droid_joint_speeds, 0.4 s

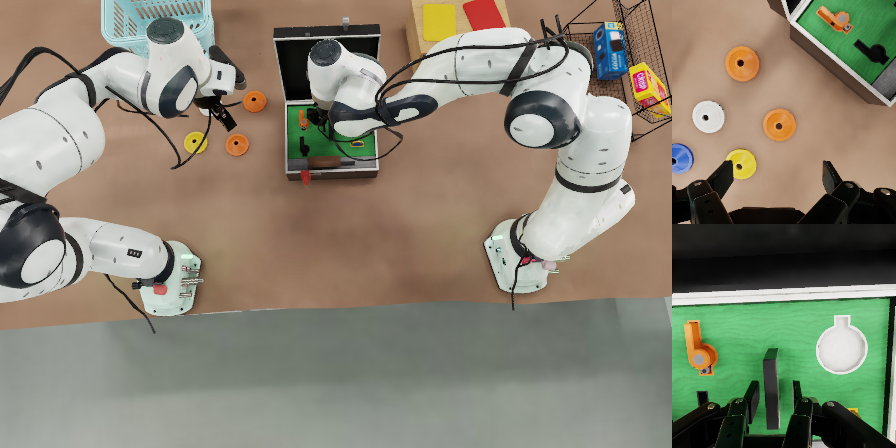R joints 29 32 29 -102 -20 129 70, 368 7 102, -3 -1 -100, -6 -100 1, 37. L joints -16 -18 -16 -146 -5 129 25, 363 309 214, 0 0 -100, -79 -61 0, 89. Camera -156 16 1217, 20 0 -98, -6 -100 -1

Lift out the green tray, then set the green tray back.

[0.00, -0.01, 0.00, -0.02, 0.00, 0.02, 0.00, 1.00, 0.00, 0.00, 0.00, 0.00, 0.00, 0.00, 0.00, 0.00]
